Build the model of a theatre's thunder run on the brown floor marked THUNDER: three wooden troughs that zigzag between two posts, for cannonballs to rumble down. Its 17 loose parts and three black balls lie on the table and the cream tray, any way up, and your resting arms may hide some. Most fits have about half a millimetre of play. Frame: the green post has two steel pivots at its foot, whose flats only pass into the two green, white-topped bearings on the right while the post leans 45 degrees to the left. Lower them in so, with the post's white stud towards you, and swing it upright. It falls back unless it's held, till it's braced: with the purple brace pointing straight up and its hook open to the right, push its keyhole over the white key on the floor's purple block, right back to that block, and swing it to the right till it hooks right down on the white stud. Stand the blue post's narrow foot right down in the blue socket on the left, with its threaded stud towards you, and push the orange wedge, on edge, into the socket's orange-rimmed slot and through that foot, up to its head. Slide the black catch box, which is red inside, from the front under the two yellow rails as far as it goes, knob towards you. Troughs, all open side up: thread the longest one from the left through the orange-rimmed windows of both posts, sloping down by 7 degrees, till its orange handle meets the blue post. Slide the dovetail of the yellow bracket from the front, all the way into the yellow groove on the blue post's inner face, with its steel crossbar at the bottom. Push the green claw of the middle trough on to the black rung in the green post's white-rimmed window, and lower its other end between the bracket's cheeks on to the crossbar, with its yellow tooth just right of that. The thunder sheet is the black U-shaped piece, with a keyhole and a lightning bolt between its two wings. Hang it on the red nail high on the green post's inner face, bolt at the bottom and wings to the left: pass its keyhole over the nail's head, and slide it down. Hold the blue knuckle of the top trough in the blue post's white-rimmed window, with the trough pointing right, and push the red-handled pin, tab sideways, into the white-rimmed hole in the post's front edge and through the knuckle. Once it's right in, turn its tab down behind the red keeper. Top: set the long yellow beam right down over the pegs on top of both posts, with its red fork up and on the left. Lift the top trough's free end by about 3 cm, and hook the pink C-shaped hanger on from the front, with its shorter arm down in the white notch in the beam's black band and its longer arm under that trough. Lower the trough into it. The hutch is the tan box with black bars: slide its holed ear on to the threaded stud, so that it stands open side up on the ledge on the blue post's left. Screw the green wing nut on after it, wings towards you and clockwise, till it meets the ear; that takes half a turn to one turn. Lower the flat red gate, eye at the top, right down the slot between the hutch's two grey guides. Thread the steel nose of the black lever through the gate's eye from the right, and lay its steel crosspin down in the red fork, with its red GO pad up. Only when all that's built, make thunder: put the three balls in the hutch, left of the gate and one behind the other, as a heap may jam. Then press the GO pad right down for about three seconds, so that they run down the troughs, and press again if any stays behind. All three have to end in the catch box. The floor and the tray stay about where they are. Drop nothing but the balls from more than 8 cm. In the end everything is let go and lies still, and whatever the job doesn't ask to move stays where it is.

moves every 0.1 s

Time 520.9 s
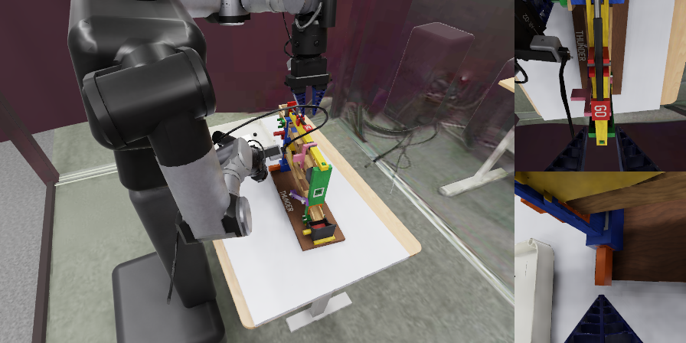C546 R509693440543570557528550418000e479622336 L536624424505597476597501525029e482566483

R496509501500503502500
R497507501500502502500e504500505
R497506501499502502500e507499505
R497505502499501501500
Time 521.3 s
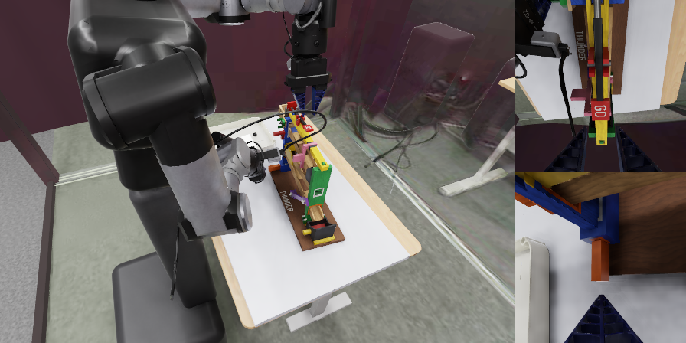C546 R507695441543571555524550417000e479623339 L536624424505597476597501525029e482566483

R496506502500502501500
R496506502500502501500
R497504500e504499503
Re507499501 Le500495501
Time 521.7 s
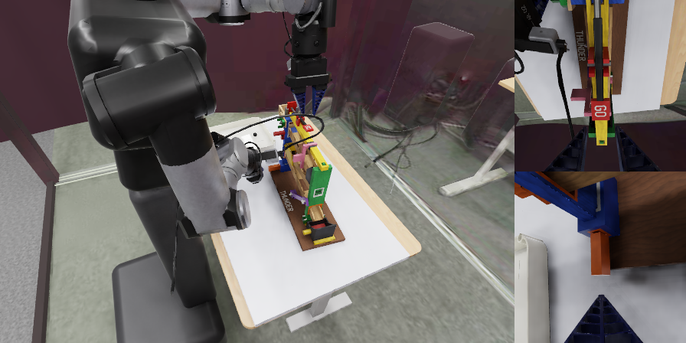C546 R506697442544572555521551416000e479623340 L536624423505597476597501525029e482565483

Le500495501
hold
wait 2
R501500500
R502500501
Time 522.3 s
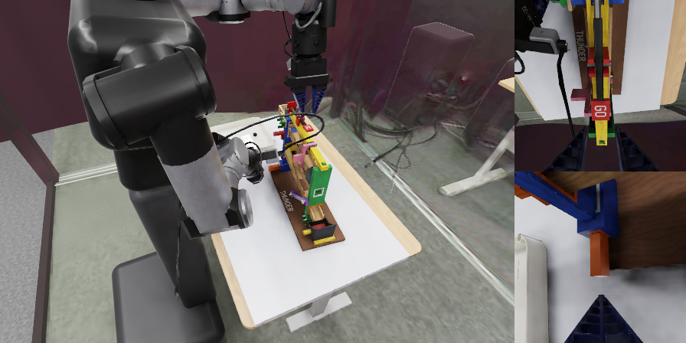C546 R506697442544572555522550416000e480622340 L536624424505597476597501525029e482564484

R504500501
R506500502
R506500502e512497503
R506500501e513497503
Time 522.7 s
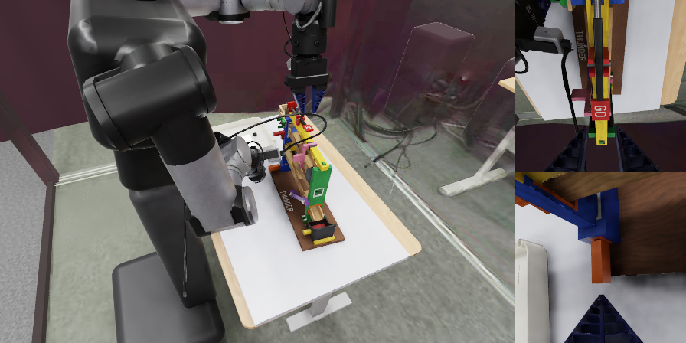C546 R508697442544572555521551416000e482622341 L536624424505597476597501525029e482564484

R505500501
R504500501
R503500501
R504500501
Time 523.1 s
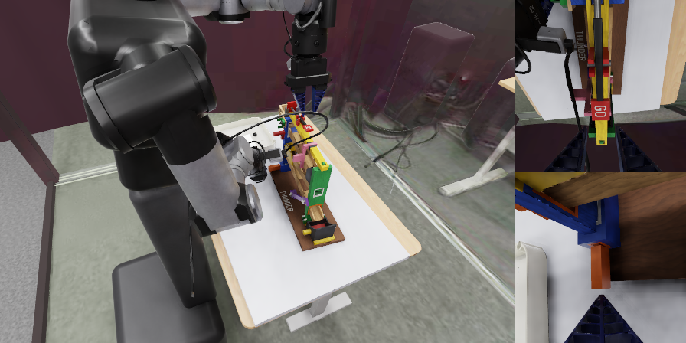C546 R509697443544572554522550416000e485621342 L536624424505597476597501525029e482564484

R504500501e509497502
R504500501e510497502
R503501500
R503501499
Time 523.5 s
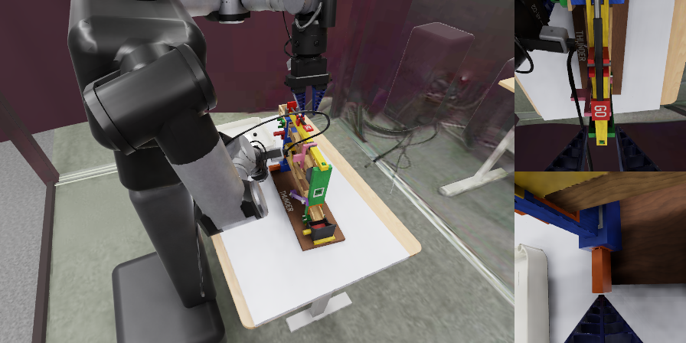C546 R510697443543572555522551417000e487621342 L536624424505597476597501525029e482564484

R503500499
R503500499
R503500500
R503500500
R502500500
R502500500
R502500500
R502500499
R502500500
R502500500
R502500499
R502499499
R502499500
R502500500
R502500500
R502500500
R502499500
R502499500
R502499500
R502499500
R502499500
hold
hold
R500500500
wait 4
R495500499 L494501503500501500500
R491500497 L489502506500502500500
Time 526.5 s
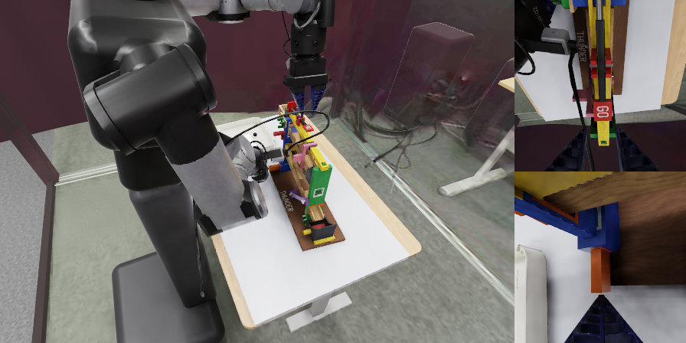C546 R510697443544571554522550416000e487621342 L534624424505597476597501524029e481564485

R488500497 L480507514501504500500
R484502497 L475509520502506499500
R487502498 L479508517502505500500
R490502499e504499500 L482511517502506499500
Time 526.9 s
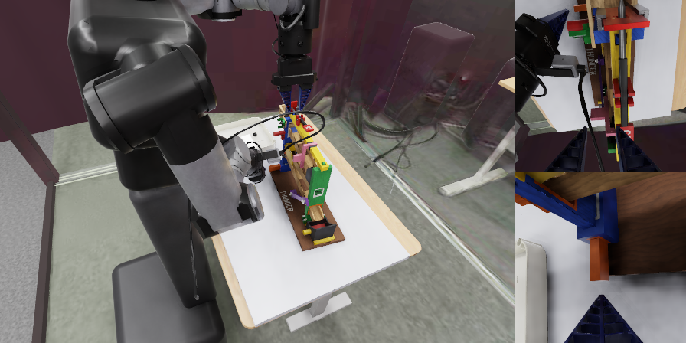C546 R507696442545571554522550416000e485621341 L526627431504598478599499517029e474566492

R493501500e506498501 L480515522502507499500
R495501500 L477517526502507499500
R494502500 L478518525503508499500
R495502500 L479520525503509499500
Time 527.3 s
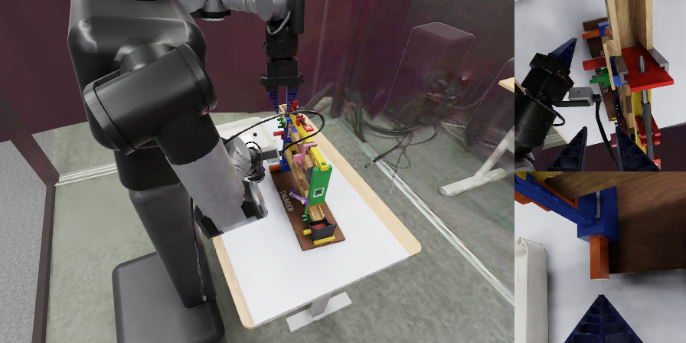C546 R507696442545571554522550416000e487621342 L518633441504598481600496505029e466567499

R495502500 L480520525503509500500
R495502500 L481521526503508500500
R495502500 L482521526502508500500
R495502500e506498502 L481522526502508500500
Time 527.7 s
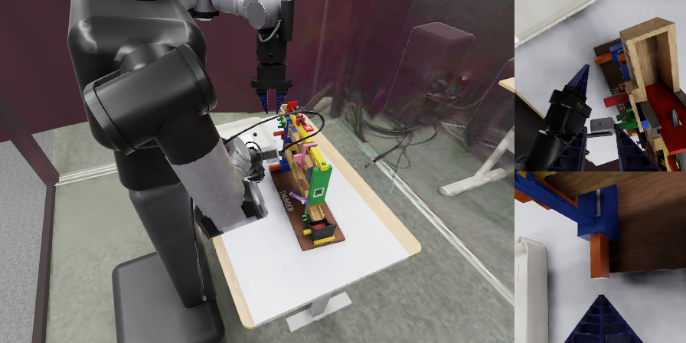C546 R507697442544571554522551416000e487621342 L511641451503599484600495491029e458568504

R496501500e507498502 L483522527503508500500
L483522526503509500500
R498501500 L483522526503508500500
L483523526503508500500
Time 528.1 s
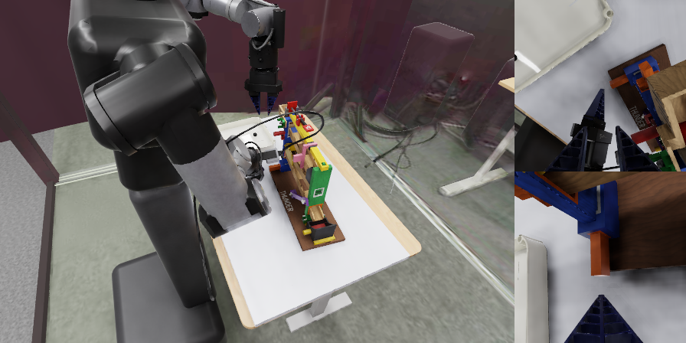C546 R506697442544571554522550416000e489620342 L505650462503599488597495478029e450569507

L484524526503509500500
L485524527503508500500
L486525528503507500500
Re506498502 L487525527502508501500
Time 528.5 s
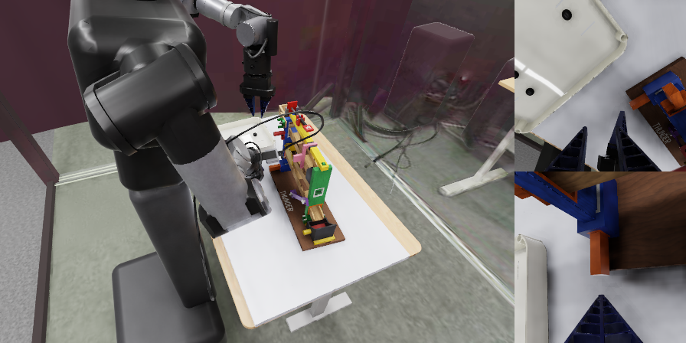C546 R506697442544572555521551416000e489620342 L500659472502600492593495465029e444570509

Re507498502 L487525527502508501500
L488526528503507500500
L488527528503508501500
L489527527503508501500
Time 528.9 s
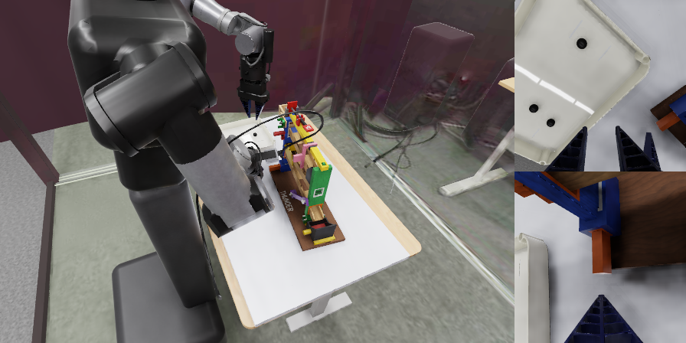C546 R506697442544571555522551417000e490620343 L496669483501600495588496452029e441572509

L493528525503507501500
L494530523502507501500
L496528522502506501500
L496518515502503501500
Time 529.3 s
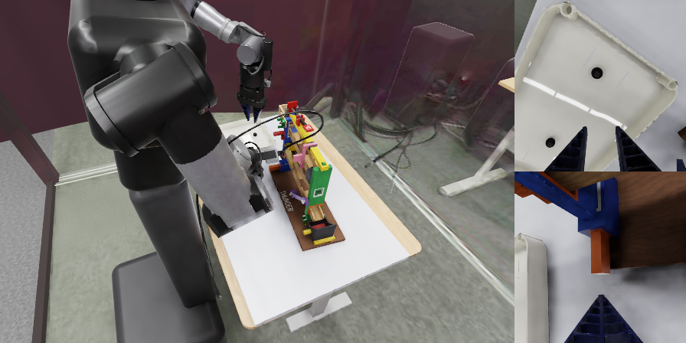C546 R506697442544572555522550416000e490620343 L495680492500600498583499444029e442576508

L500515510501502501500
Re506498502 L503517509501503500500
Re507497502 L502517509501502500500
L500514508501502501500
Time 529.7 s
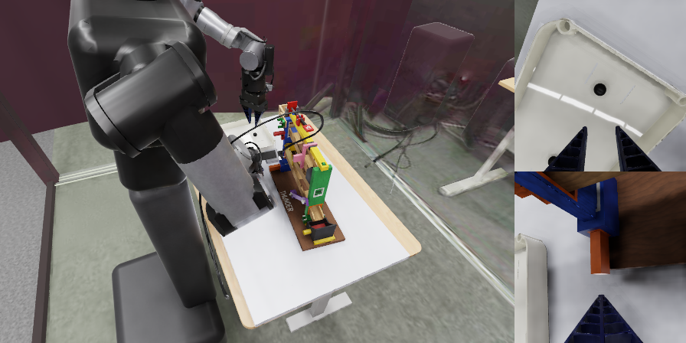C546 R506697442544572554522550416000e492619343 L496685495501600499580499440029e443579506

L500511507
L501509505500501500500
L502507504
L501507502
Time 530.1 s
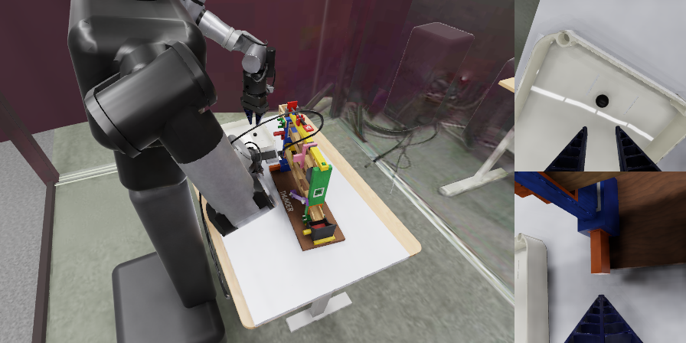C546 R506697442544572555522550416000e492619343 L497688497501600500579499439029e445581505

L501507502500500501500
L501507502
L502505502
L501503501
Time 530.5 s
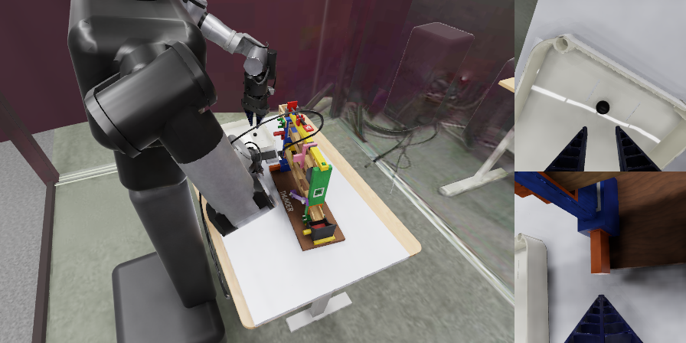C546 R506697442544572555522550416000e492619343 L498691497500600500579500439029e446583504

hold
hold
hold
L500508499500501500500
L500514498
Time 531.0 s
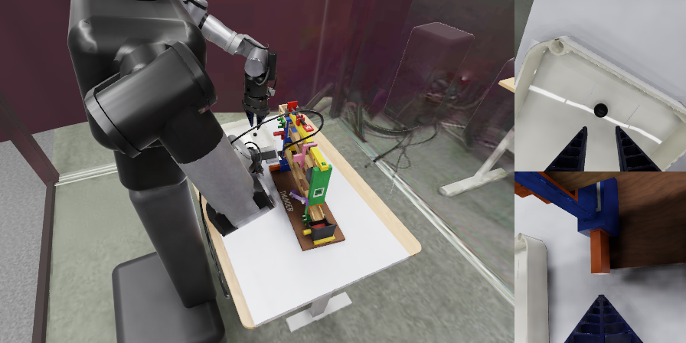C546 R506697442544572555522550416000e492619343 L498692497500600500579499438029e447584503

L499515499
L498513501
L498511501
L497510501
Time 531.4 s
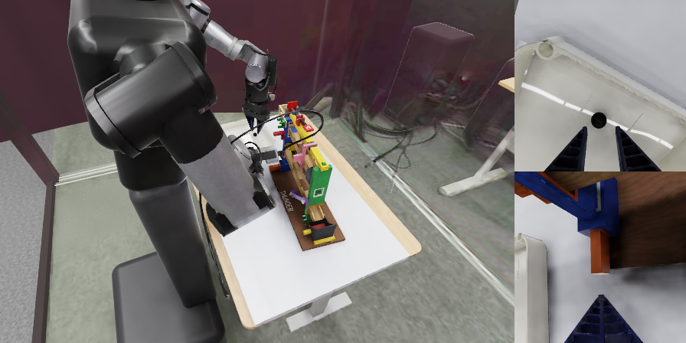C546 R506697442544572554522550416000e492619343 L498697497500600500579499438029e448587501

L498508501
L498508501
L498508501
L498508501
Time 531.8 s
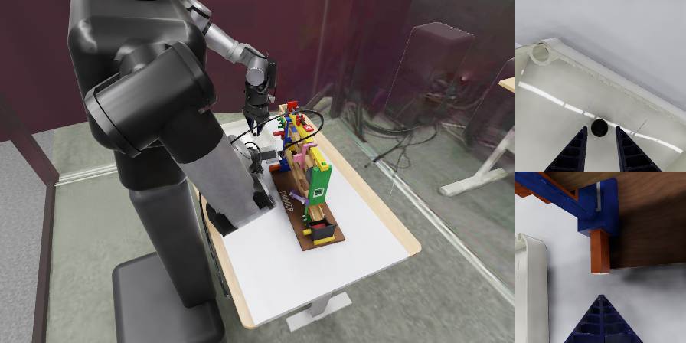C546 R506697442544572554522550416000e492619343 L498700497500600500579499438029e449589500

L498505500
L498502500
L498501501
hold
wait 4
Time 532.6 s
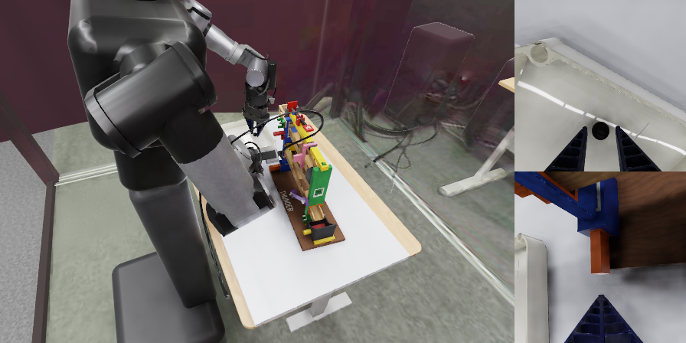C546 R506697442544572554522550416000e492619343 L498701497500600500579500438029e449589500

L499500500500500500470
L500500500500500500470
L500500500500500500483
L500500500500500500484
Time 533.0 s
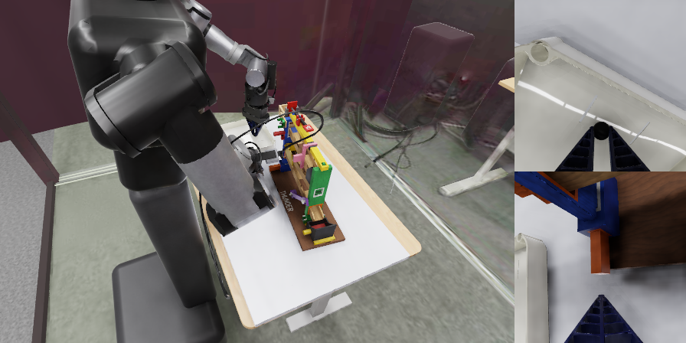C546 R506697442544572554522550416000e492619343 L498701497500600500579500438016e449589500

L500500500500500500484
L500500500500500500484
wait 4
L500496500
L500493500
L501484501
L502477500
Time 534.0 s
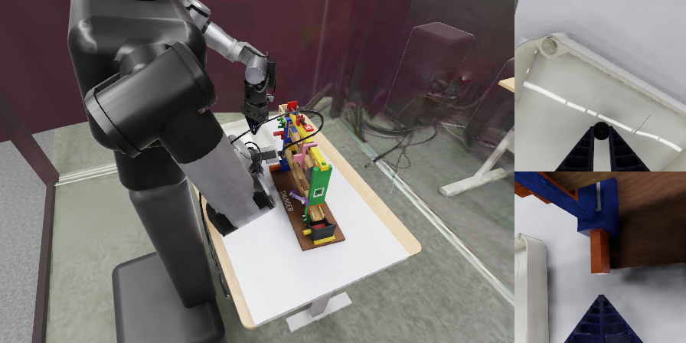C546 R506697442544572554522550416000e492619343 L497697497499600500579500439016e447587502

L505467499500501499490
L504462496500503499490
L508454492499506497490
L509450487498508496490
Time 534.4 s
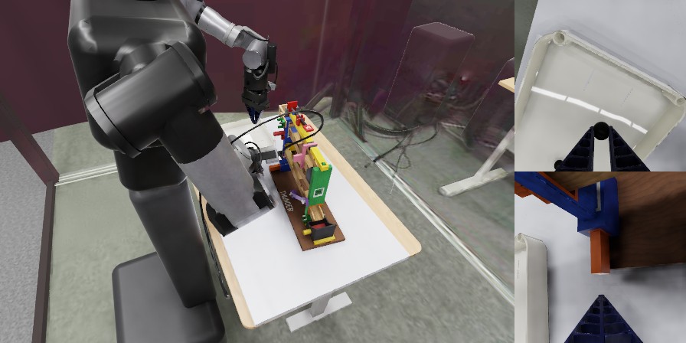C546 R506697442544572554522550416000e492619343 L498681495501600499575498434016e444578507

L513448484498511494490
L514448481497514493490
L517450477497516493490
L518452476498516492490
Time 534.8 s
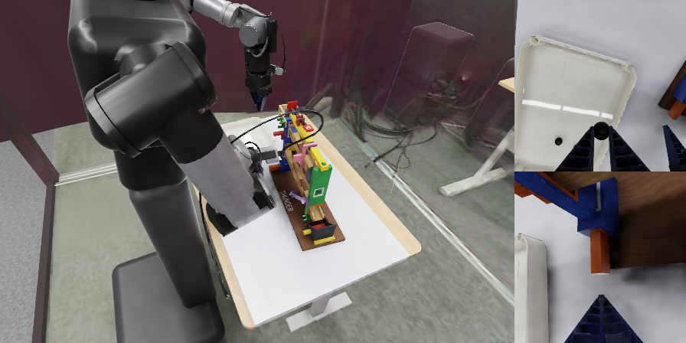C546 R506697442544572554522550416000e492619343 L504661487510599494561489421016e442567510

L520454473498517491490
L521456473499517491490
L526461469499517491490
L528466467499516491490
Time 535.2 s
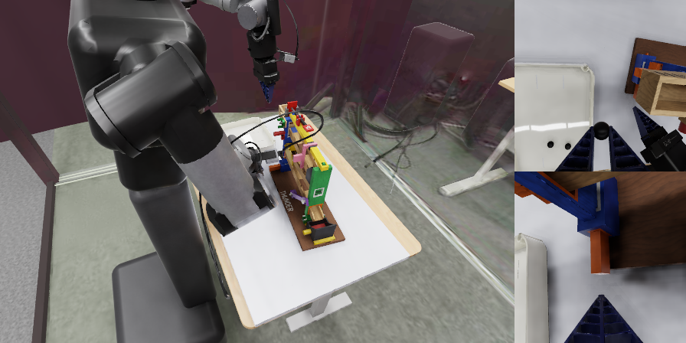C546 R506697442544572554522550416000e492619343 L513645476520597489538482409016e443562510

L524479471499511494490
L517489480500507496490
L512494487500504497490
L510495490500503498490
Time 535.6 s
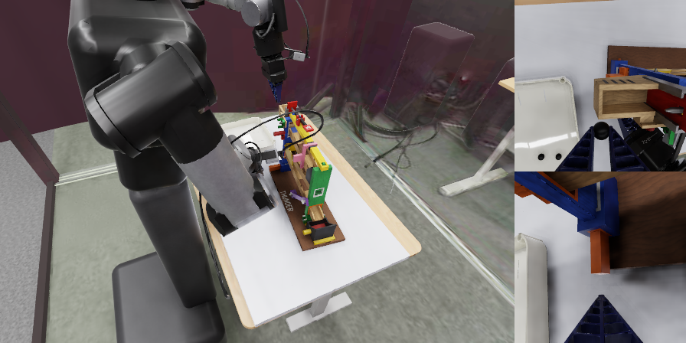C546 R506697442544572554522550416000e492619343 L519641468524596486529479407016e448563509

L509496491500503499490
L508496494
L506498495500501499490
L505499495500501499490
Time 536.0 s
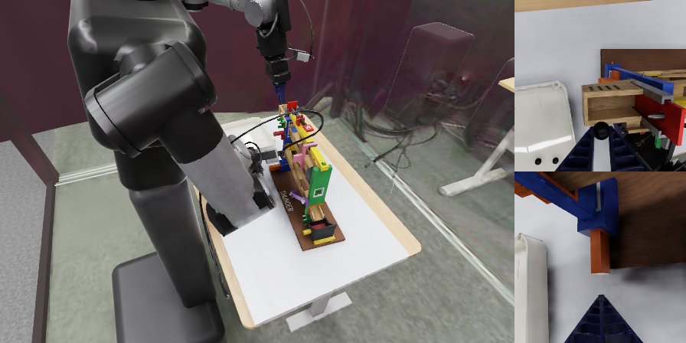C546 R506697442544572554522550416000e492619343 L522640465524596485526479406016e451563508

L506500495
L506500495501501499490
L504500496
L502499497
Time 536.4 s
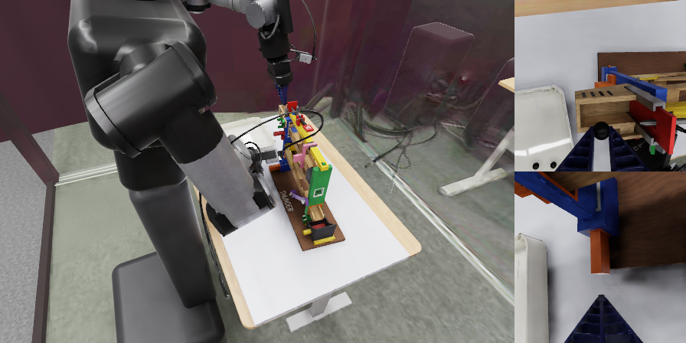C546 R506697442544572554522550416000e492619343 L523640464525596485525479406016e453564507

L501499499
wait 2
L500501499
L501502499
L501504499
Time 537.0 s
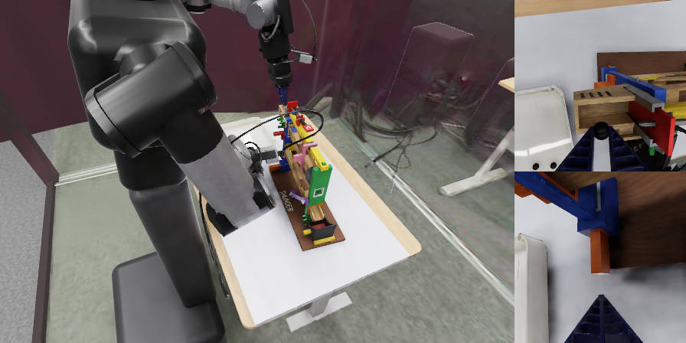C546 R506697442544572554522550416000e492619343 L524641464525596486525479405016e453564507

L502506499
L501505499
L501505499
L502506499
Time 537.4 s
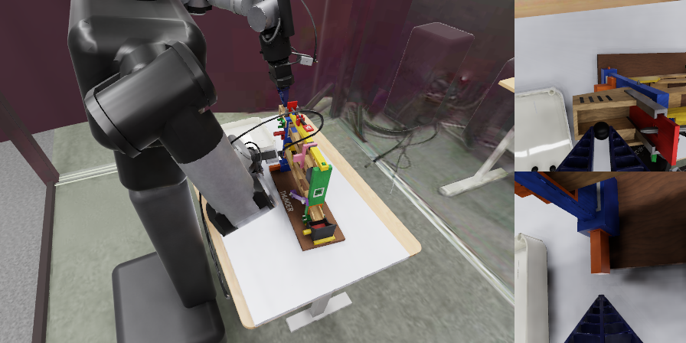C546 R506697442544572554522550416000e492619343 L525643463525596486525479405016e454565506

L501507498
L501507499
L501507499
L501506499
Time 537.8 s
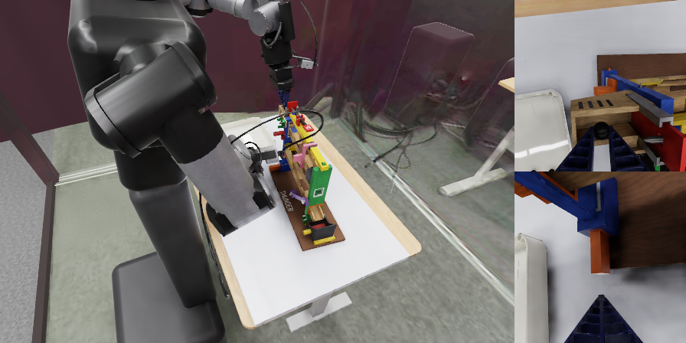C546 R506697442544572554522550416000e492619343 L525645463525596486525479405016e455567506

L501506499499500500490
L501507499
L500506499
L501504498
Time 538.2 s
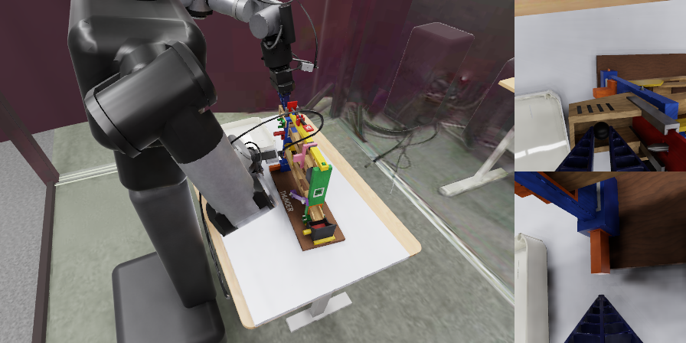C546 R506697442544572554522550416000e492619343 L526647463525596485525479406016e455568505

L501503499
L500502499
hold
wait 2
L500501500500500500514
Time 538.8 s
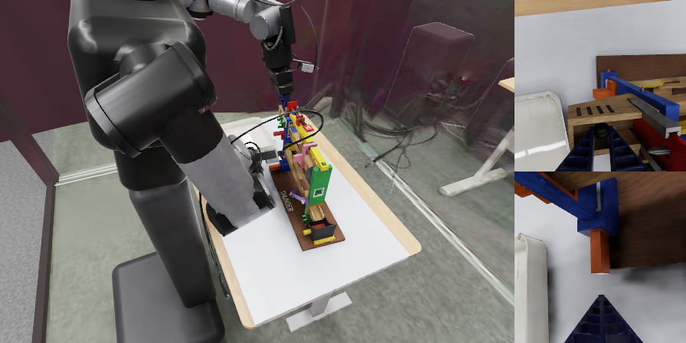C546 R506697442544572554522550416000e492619343 L526648463525596485525479406016e455568505

L500501500500500500507
L500500500500500500505
hold
hold
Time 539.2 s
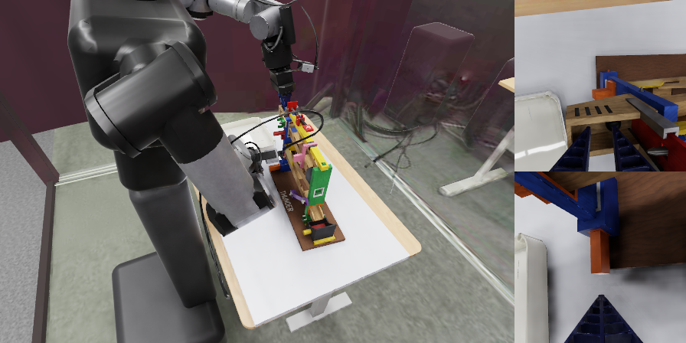C546 R506697442544572554522550416000e492619343 L526648462525596485525478406023e455568505

hold
hold
hold
hold
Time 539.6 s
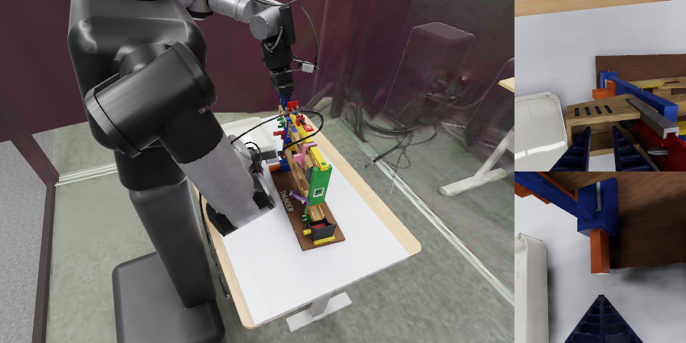C546 R506697442544572554522550416000e492619343 L526648463525596485525479406023e455568505

hold
L499497501
L498494501
L496487503
L494481504
L486486507500497501500
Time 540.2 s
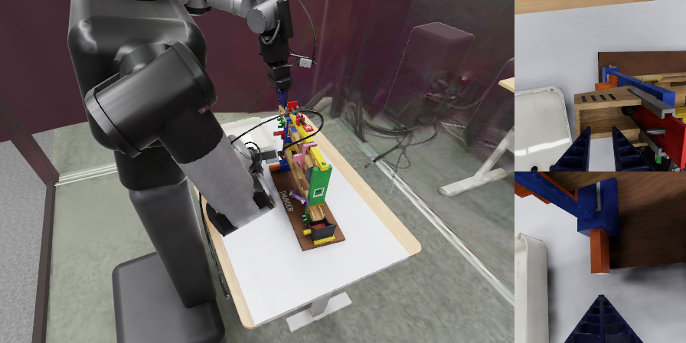C546 R506697442544572554522550416000e492619343 L523643464525596485526479406023e452565507

L478493509500494503500
L472505511500493505500
L471513512500493504500
L472516511500493504500
